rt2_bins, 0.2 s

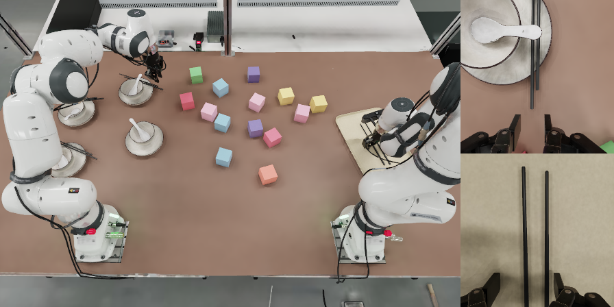R 363 -697 17, 5 -20 -98, 25 -95 21, 66. L 696 354 111, 0 0 -100, 93 -36 0, 29. Camera -242 -7 1119, 45 0 -89, 0 -100 0

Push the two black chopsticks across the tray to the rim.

0 128 128 128 128 128 128 59 128 128 128 128 128 128 167
